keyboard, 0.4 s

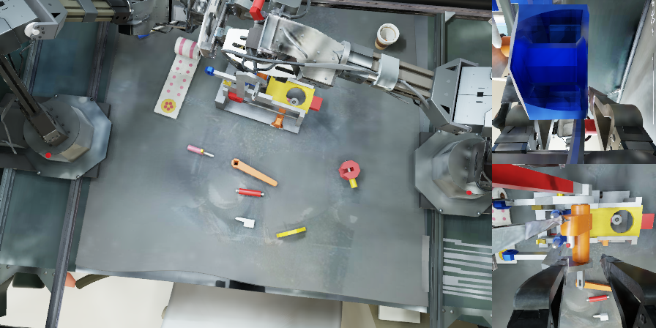R 40 695 316, 2 97 25, 95 6 -31, 33. L 38 673 390, 93 -21 -29, 30 0 95, 32. Camera 919, 1 98 19, 100 -1 0

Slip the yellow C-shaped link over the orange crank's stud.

R> d15 f5 s40 i1 q17 L> a32 f5 w3 j2
